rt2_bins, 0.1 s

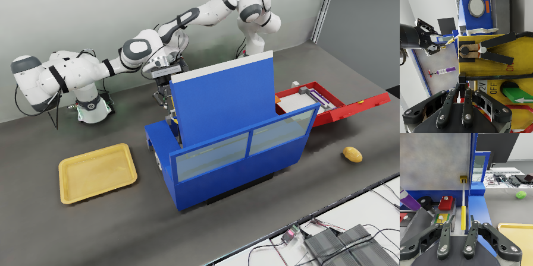R 475 -193 306, 75 1 -66, 1 -100 0, 42. L 270 -18 252, 98 8 -16, -17 16 -97, 16. Camera 1335 -459 1077, -64 29 -71, 41 91 0

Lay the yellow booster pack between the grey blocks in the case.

0 128 128 128 128 128 128 128 130 131 135 138 138 133 254
